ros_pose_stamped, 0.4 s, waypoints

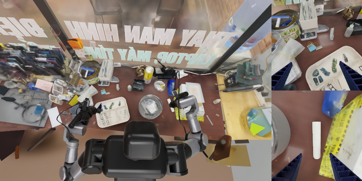R 373 -335 108, 25 8 -97, 31 -95 0, 61. L 347 324 212, 80 -21 -57, -24 -97 2, 103. Camera 68 7 1322, 33 -1 -94, 2 -100 1
right_pose: {position: {x: 0.3734, y: -0.3351, z: 0.1076}, orientation: {x: -0.979, y: -0.154, z: -0.130, w: 0.019}}
right_gripper: {position: 0.0607}
left_pose: {position: {x: 0.3470, y: 0.3243, z: 0.2125}, orientation: {x: 0.879, y: -0.103, z: 0.462, w: 0.063}}
left_gripper: {position: 0.1034}

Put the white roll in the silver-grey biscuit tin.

right_pose: {position: {x: 0.3713, y: -0.3356, z: 0.0859}, orientation: {x: -0.980, y: -0.154, z: -0.125, w: 0.019}}
right_gripper: {position: 0.0591}
